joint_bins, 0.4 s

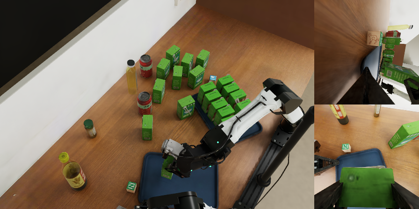R joints 66 123 97 -32 32 43, 295 196 119, 65 17 -74, 25 -97 -1, 55. L joints 44 128 64 -50 60 28, 300 339 19, 46 -76 -46, 23 -40 89, 0. Camera 78 580 1101, 33 -47 -82, -82 -58 0

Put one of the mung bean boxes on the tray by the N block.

130 175 193 118 113 106 84 128 128 128 128 128 128 0
